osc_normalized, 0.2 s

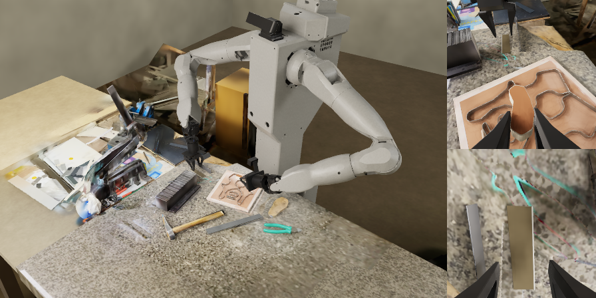R 401 -147 36, -3 18 -98, 99 14 0, 44. L 319 132 109, 10 -91 -41, -99 -8 -8, 22. Camera 1234 1320 1295, -46 -68 -56, -83 56 0

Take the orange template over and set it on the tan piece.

[0.000, -0.001, -0.004, 0.000, 0.000, 0.000, -0.01, -0.092, 0.148, -0.046, -0.030, 0.012, 0.099, 1.00]
